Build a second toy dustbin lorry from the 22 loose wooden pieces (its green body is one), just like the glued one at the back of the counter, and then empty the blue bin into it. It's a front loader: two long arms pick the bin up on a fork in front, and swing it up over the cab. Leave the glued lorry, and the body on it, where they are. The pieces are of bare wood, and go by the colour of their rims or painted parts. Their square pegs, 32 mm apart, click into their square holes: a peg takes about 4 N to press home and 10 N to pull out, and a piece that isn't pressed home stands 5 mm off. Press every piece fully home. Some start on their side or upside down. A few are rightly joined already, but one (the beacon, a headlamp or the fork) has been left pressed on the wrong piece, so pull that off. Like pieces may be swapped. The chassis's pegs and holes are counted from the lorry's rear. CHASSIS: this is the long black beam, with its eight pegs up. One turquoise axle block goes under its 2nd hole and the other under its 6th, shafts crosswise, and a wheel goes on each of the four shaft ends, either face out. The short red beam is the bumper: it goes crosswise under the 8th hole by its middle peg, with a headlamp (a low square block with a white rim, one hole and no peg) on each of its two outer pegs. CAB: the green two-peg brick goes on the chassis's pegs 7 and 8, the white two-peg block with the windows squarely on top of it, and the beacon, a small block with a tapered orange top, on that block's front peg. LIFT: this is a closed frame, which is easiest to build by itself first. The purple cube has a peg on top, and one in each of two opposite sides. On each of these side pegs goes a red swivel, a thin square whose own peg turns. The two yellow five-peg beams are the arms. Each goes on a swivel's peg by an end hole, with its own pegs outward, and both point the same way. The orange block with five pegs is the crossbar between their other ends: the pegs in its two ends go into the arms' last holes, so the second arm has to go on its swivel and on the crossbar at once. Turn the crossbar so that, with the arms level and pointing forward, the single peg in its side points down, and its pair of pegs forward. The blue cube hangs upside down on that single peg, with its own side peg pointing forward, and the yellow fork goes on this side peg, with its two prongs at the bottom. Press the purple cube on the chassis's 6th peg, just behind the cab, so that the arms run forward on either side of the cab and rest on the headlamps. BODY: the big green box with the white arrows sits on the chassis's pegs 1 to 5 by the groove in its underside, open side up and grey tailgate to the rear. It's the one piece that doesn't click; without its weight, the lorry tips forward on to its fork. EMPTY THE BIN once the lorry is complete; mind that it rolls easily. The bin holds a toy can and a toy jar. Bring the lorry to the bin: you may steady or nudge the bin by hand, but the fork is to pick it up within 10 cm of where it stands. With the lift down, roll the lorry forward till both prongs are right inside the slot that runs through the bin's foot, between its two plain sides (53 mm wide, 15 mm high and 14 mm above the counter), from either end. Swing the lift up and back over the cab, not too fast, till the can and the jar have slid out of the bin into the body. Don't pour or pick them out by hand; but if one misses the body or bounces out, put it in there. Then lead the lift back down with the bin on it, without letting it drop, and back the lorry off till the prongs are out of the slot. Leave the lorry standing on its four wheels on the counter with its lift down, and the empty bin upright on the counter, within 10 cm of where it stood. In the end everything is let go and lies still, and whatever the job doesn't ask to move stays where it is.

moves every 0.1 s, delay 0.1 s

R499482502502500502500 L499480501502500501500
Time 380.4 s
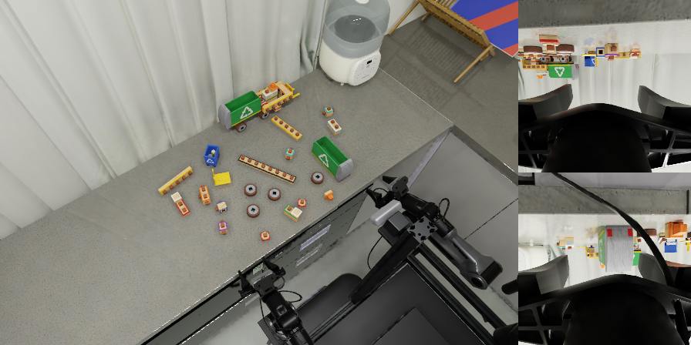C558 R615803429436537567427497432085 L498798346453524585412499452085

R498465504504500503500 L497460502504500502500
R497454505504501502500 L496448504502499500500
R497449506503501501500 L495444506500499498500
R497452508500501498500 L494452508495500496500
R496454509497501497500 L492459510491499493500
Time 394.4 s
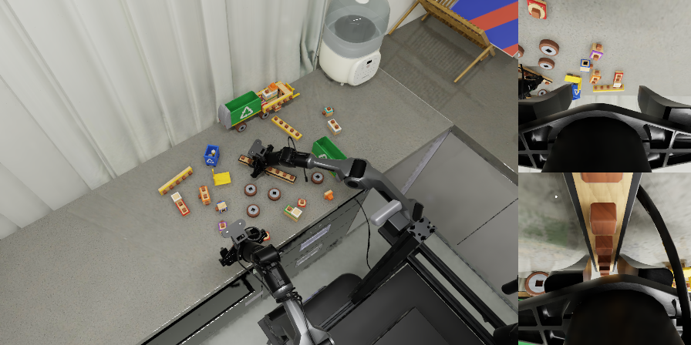C558 R495816462436571531457500410031 L485773357460574554420500440085

R499502500500500500470
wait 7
R500489500 L490506509504500504466
R500477499 L480512518508500507466
R507469503500501500490 L473517525508500508481
R514466506500503500490 L470519527506499507500
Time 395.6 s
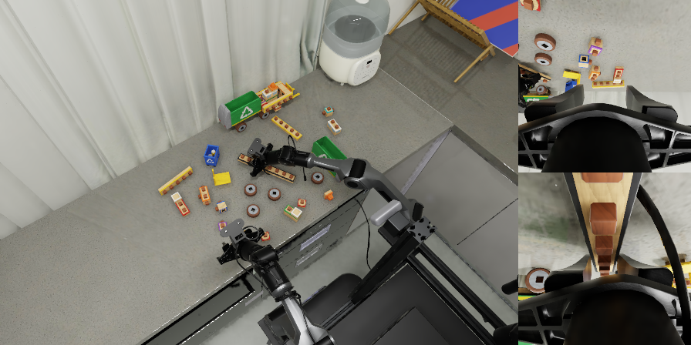C558 R494812462436571531456500410031 L480776362456569558421500439052

R519463509500504500490 L470518527505500506500
R526465513500506501490 L470518527505500505500
R533471516500506500490 L470516527505500505500
R536477518499507499490 L471515527505500505500
R537479520500506499490 L471514526506501505500
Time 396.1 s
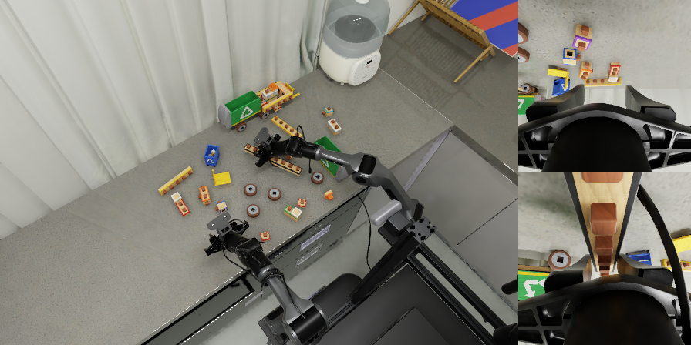C558 R503799467437570535450499413031 L467787373453566559421497439052

R537480520500506499490 L471513526507501504500
R537482519500506499490 L472511526507501505500
R537483519500506499490 L472508527509501505500
R538485519500505499490 L470503528511500506500
R538487518500505499490 L470499528511501507500
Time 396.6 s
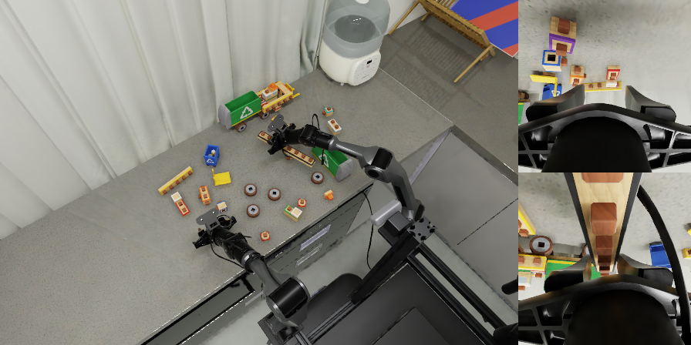C558 R518790476441570540443499418031 L455799383452563561420497440052

R538488518500505499490 L470498528513501507500
R536489518500505499490 L470496528514501508500
R533490516500505499490 L473493526514501508500
R524495511500504499490 L480486519512501507500
R521499509499503498490 L484481515512501508500
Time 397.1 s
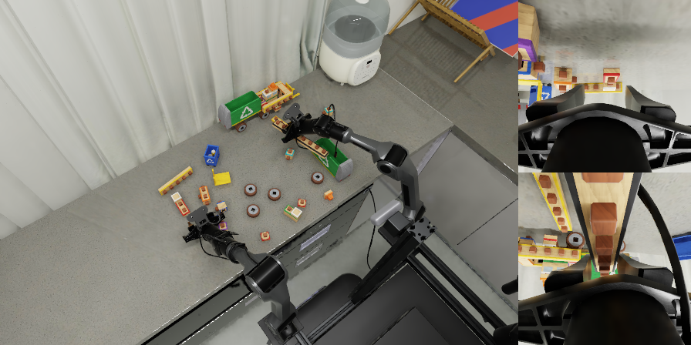C558 R531783484443569546437499423031 L444808393451556567419499441052

R519501507498503498490 L486477512512500508500
R518503507498503498490 L488476511512501508500
R516503506498503498490 L489475509512500507500
R514504504499503498490 L490473508511500507500
R512505503498502498490 L491472507510500507500
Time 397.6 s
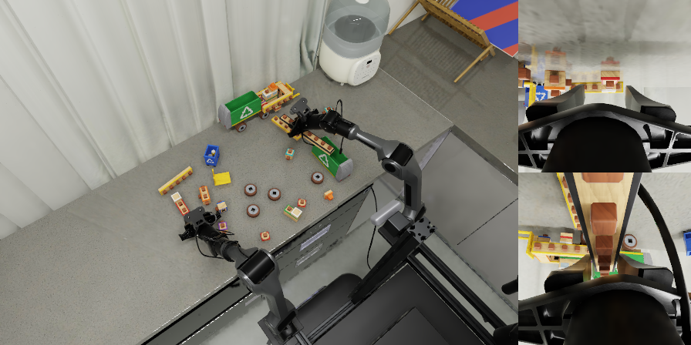C558 R537781487445568548434499425031 L440811396450550571418500442052

R511506503498502498490 L492471507510500507500
R512506504499502497490 L492470507511499507500
R511506503498502498490 L492470507510500507500
R510507502498502498490 L492469505510499507500
R507507502498501498490 L493468503509499506500
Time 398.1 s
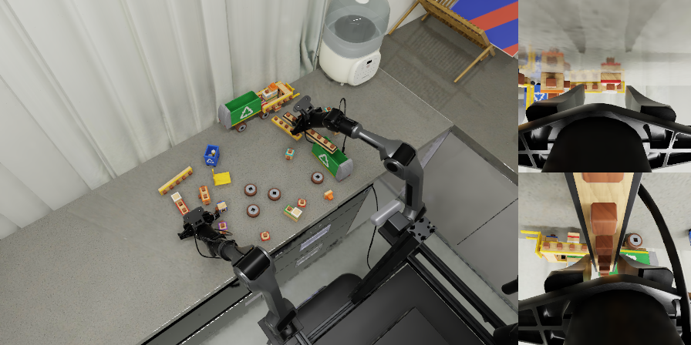C558 R540779488446568549432499427031 L439813398450547573418500443052

R505509500498501498490 L495467503508499506500
R504509499498501498490 L495467502508499505500
R503509499 L495467502508499505500
R503508499 L496467502508499505500
R503507500 L497471502507499505500
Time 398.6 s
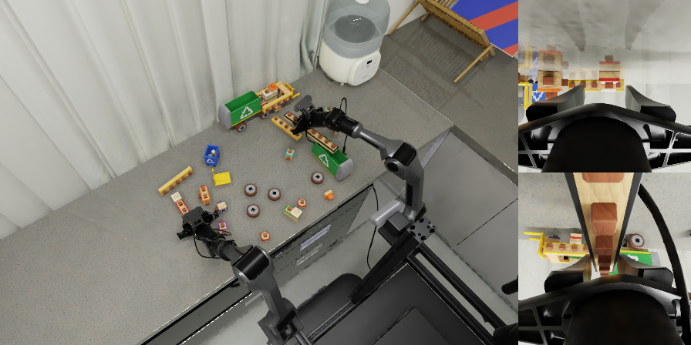C558 R540780488447569549431499427031 L438810398449544574418500443052

R502505500 L498478501505499503500
R501504500 L498488500503499501500
R501503500 L499496500
hold
hold
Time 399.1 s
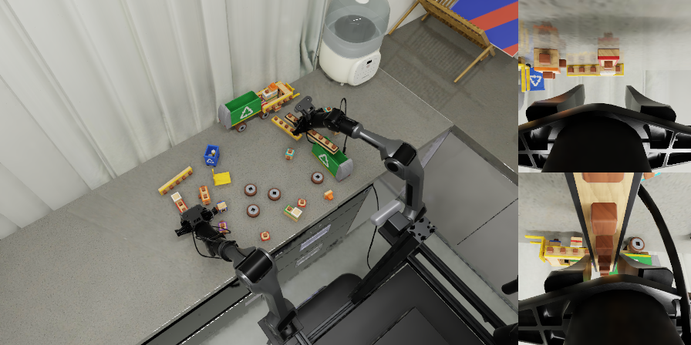C558 R541781488448570548431499427031 L437805399447539575418500443052

hold
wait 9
L491502509
L483502518
L478508523500500500500
L480515523
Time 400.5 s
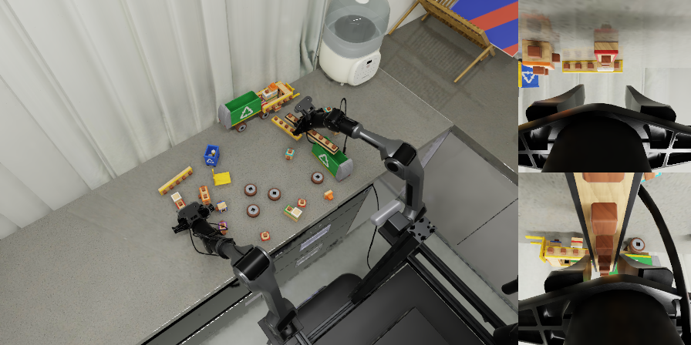C558 R541781488448570549431499427031 L432804404446537576419501442052

L488515515
L493516512
L495515511
L496515511
L497512510
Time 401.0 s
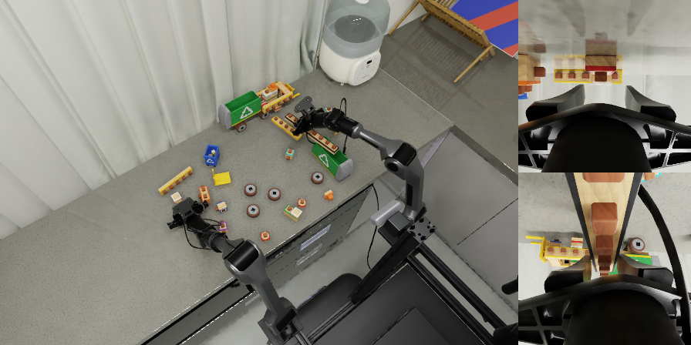C558 R541781488448570549431499427031 L427812409447539575419502442052

L497508509
L497503508
L498501507501501503500
L499500507501501503500
L499500507
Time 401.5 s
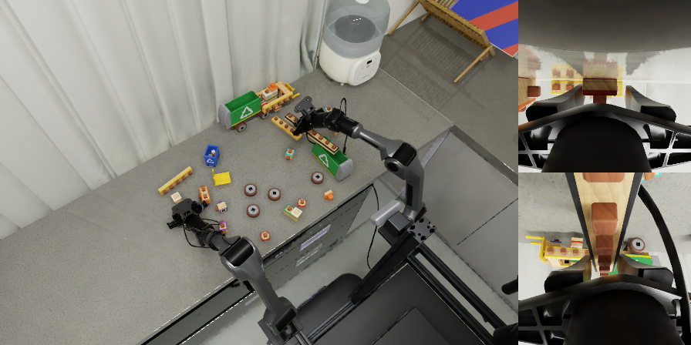C558 R541781488448570549431499427031 L426817411447540575419502441052

L499500508
L499498506
L501496504
L502496502
L502496502
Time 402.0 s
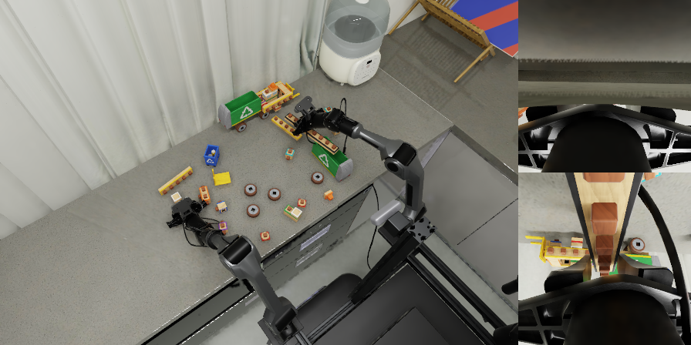C558 R541781488448570549431499427031 L425817412446539575419501441052

L502497502
L502497502
L502497502
L502497502
L501497501
L500498500
L500498500
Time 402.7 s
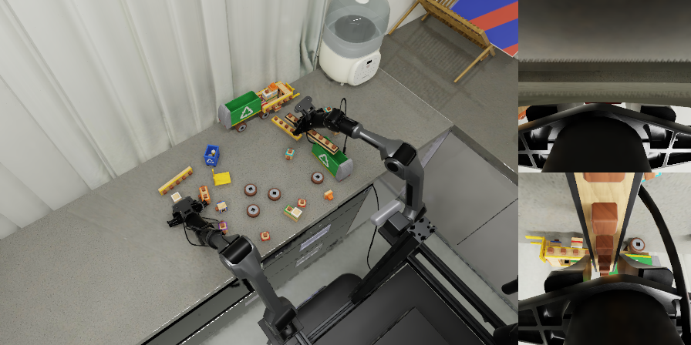C558 R541781488448570549431499427031 L425817413447539575418500442052

L499498500
L499498499
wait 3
L500499499500500500460
L500499499500500500460
L500500500500500500463
L500500500500500500470
L500500500500500500470
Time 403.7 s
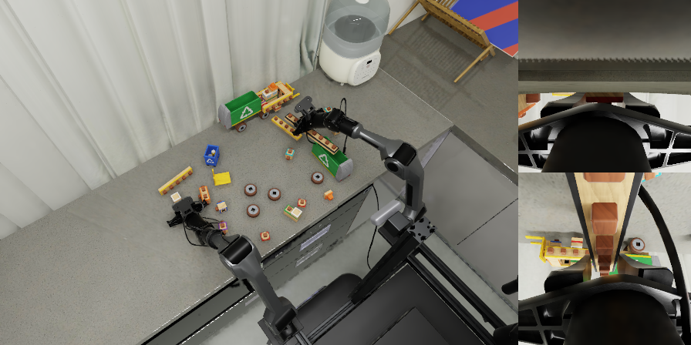C558 R541781488448570549431499427031 L425817413447538575418500442031

L500500500500500500470
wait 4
L500489499
L500477500
L506461502502501502490
L511450505504502504490
L526451515505505504490
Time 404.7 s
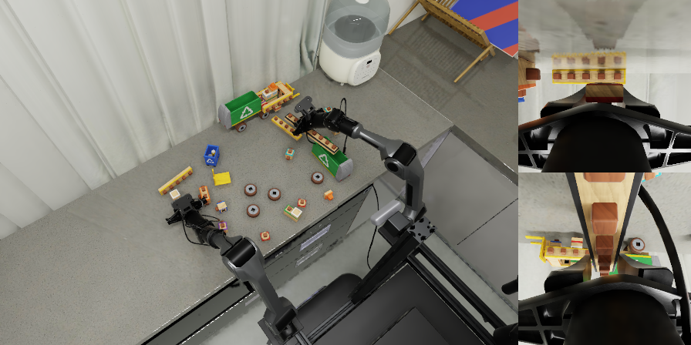C558 R541781488448570549431499427031 L427803414446533578418500443031

L539458523504508504490
L545475526502510502490
L544488524500509500490
L540496521499508499490
L539501520498508499490
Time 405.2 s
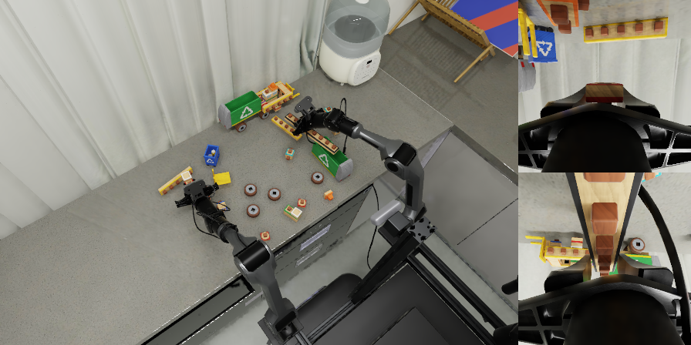C558 R541781488448570549431499427031 L443790424455526586411498454031

L539502521498508499490
L539504521498508498490
L540506521498508498490
L540507522498508498490
L539507522498508499490
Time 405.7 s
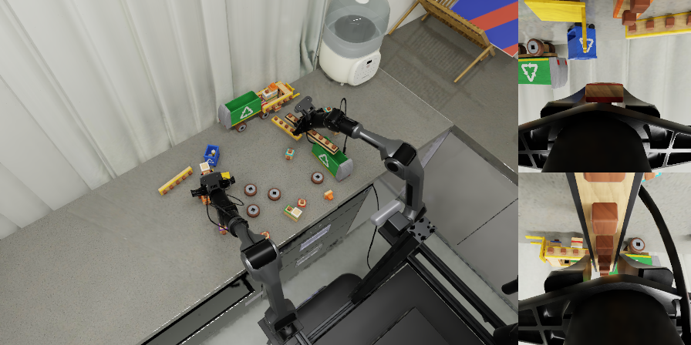C558 R541781488448570549431499427031 L458790433465527590407499464031

L538508522498508499490
L538510523497508499490
L537512524497508499490
L537516524497508499490
L537518524497508498490
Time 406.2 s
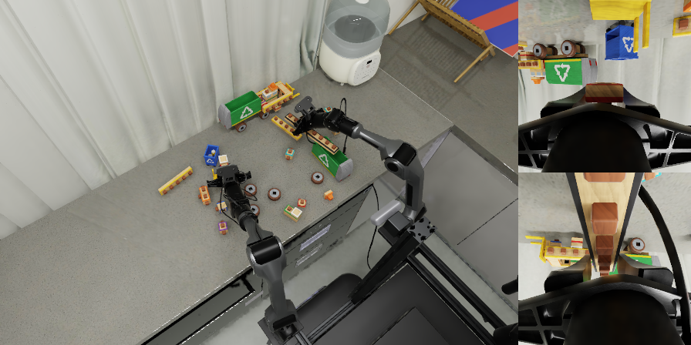C558 R541781488448570549431499427031 L473791441477528593403499476031

L537518524496507498490
L536520523496507498490
L535522522496507499490
L531522519496506499490
L523518515497504499490
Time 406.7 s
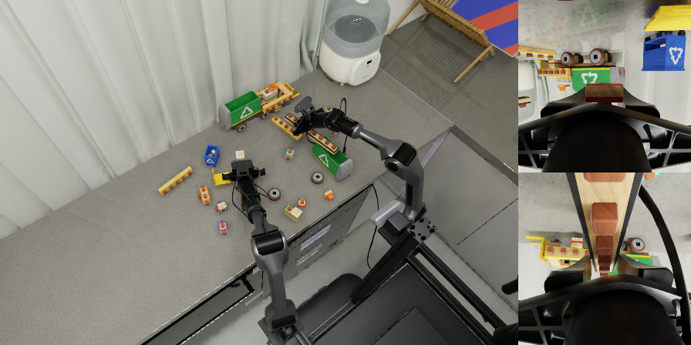C558 R541781488448570549431499427031 L488798450487531594401499487031

L517518511496503499490
L512518509496502499490
L509518507496501499490
L509517506497501499490
L508514505497501500490
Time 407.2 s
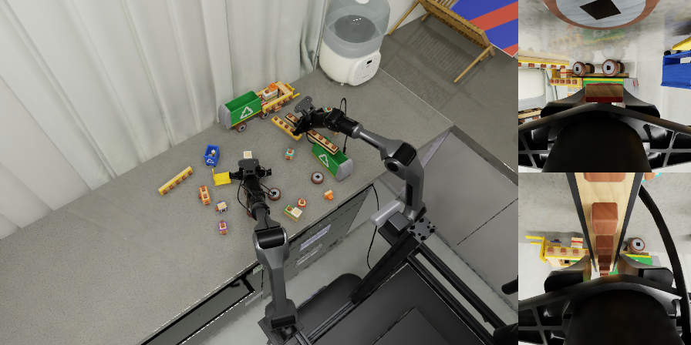C558 R541781488448570549431499427031 L493804453490535593401500490031

L507512505
L506510505498501500490
L506510505
L506509505498501499490
L506507504
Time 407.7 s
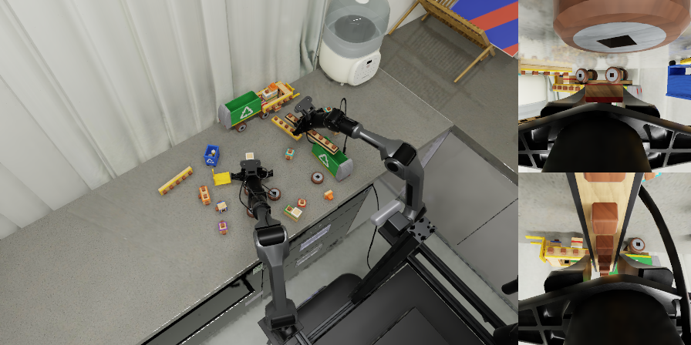C558 R541781488448570549431499427031 L494807454491537593400500491031

L504504503
L504504502
L503503502
L503503502
L503503502
L503503501
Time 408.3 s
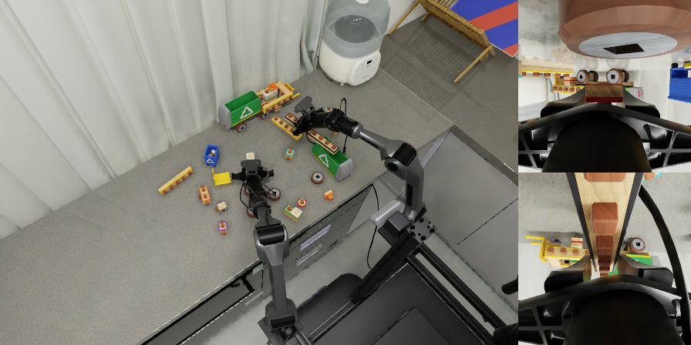C558 R541781488448570549431499427031 L495808455492537593400501491031

L502502500
hold
hold
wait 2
L500507500
L500512500
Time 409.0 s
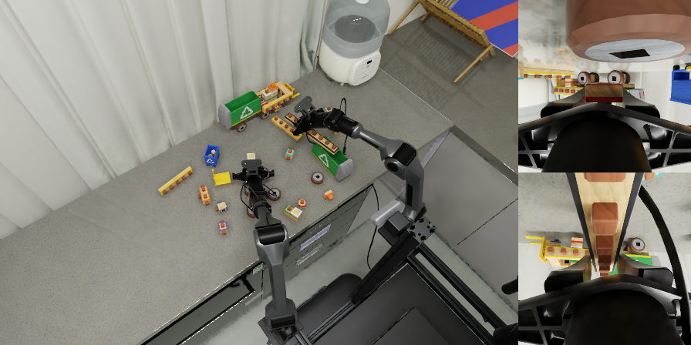C558 R541781488448570549431499427031 L495810455492538592400501491031

L500513500
L501512500500500500490
L500510499
L500510499
L500507498
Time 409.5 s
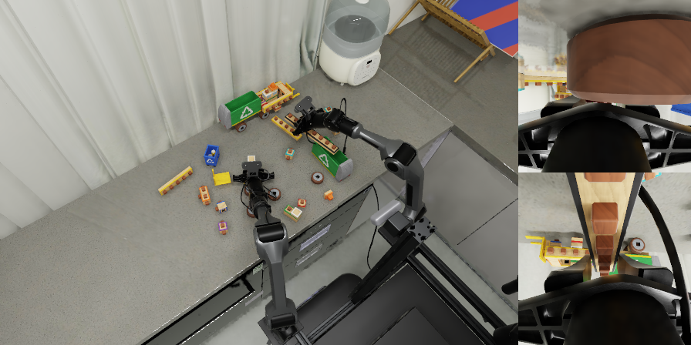C558 R541781488448570549431499427031 L496814455493539592400500492031

L500508498
L500509498
L500508498
L500506498
L500506497
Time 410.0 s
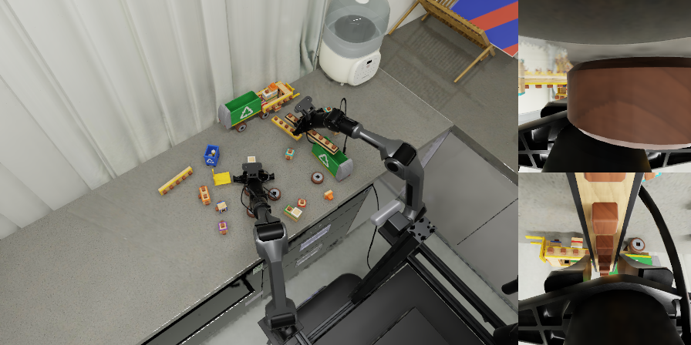C558 R541781488448570549431499427031 L496815455493538592400500492031

L500506497
L500506496
L500506496
L500506497
L500506497
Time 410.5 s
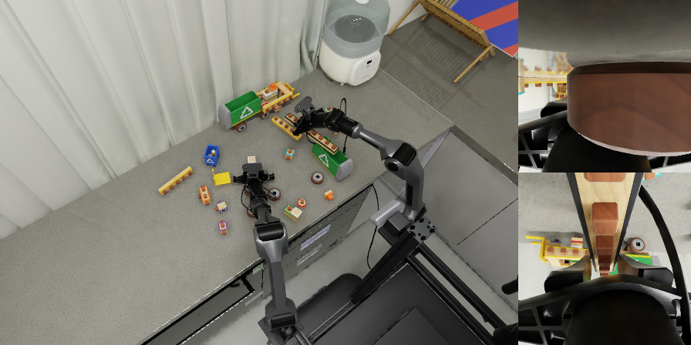C558 R541781488448570549431499427031 L496815455492537593400500492031

L500506497
L500506497
L500506498
L500505498
L500505498
L500505498
L500505498
L500505499
L500504499
L500504499
L500504499
L500504499
L500503499
L500503499
L500503499
L500503499
L500503499
L500503499
L500502499
L500502499
L500502499
L500502500
hold
L500501500499500500514
L500502500499500500512
